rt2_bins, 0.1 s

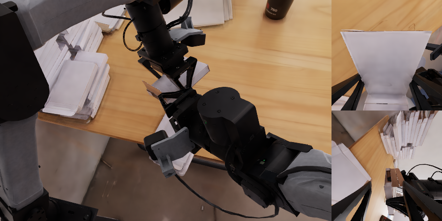R 253 76 126, 48 76 -44, 29 34 89, 66. L 335 85 112, -23 -31 -92, -53 -76 39, 86. Camera 40 -10 558, 43 19 -88, 23 -97 -10

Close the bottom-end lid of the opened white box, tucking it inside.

0 128 128 127 124 123 131 83 128 128 128 128 128 128 38
